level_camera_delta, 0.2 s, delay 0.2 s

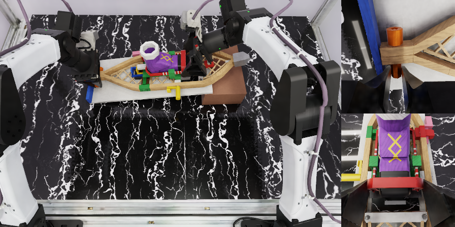R 51 609 483, -87 50 2, 2 -1 100, 82. L -231 692 458, 22 92 31, 97 -21 -8, 15. Camera 724, 1 89 45, 100 -1 0

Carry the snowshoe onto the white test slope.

R501496495499500499487 L497504496494492506485
